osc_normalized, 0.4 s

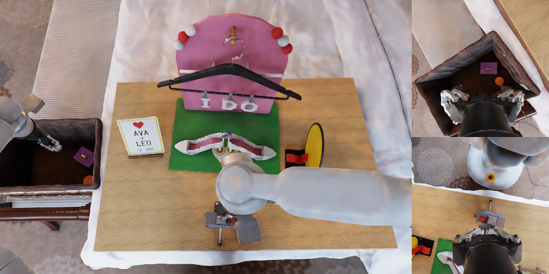R 304 -7 272, 0 0 -100, -31 95 0, 0. L 484 650 155, 14 15 -98, -36 -91 -19, 101. Camera 167 26 1077, 40 8 -91, 14 -99 -2

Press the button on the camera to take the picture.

[-0.009, -0.001, -0.052, 0.000, 0.000, 0.000, 1.00, 0.000, 0.000, 0.000, 0.000, 0.000, 0.000, -1.00]
